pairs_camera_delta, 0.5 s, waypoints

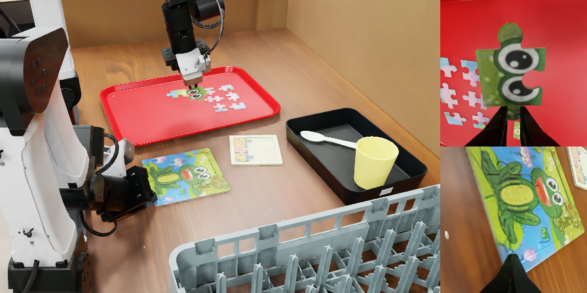R -127 94 824, 49 15 86, 82 -42 -39, 0. L -67 -151 1047, 15 77 62, -94 31 -15, 12. Camera 570, 0 -82 -58

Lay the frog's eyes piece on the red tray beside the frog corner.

R: position x=-2 y=+7 z=+1 rotation rx=-1.6 ry=-0.8 rz=+0.1 | L: position x=-21 y=-16 z=+60 rotation rx=-0.3 ry=+0.3 rz=+4.2 grip=-5
